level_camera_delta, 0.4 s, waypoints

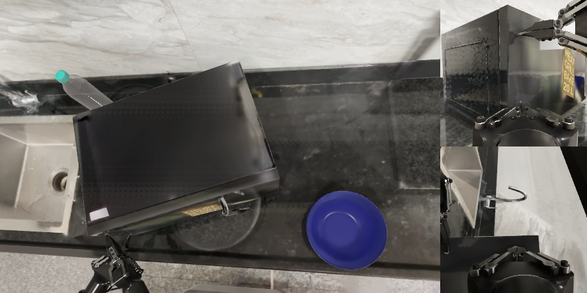R -383 681 -5, -57 2 82, 0 -100 2, 0. L -386 797 -6, 52 0 85, 85 0 -52, 0. Camera 885, -17 95 27, 98 17 0

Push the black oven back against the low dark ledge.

R501498518502503500500 L493501506500499500500
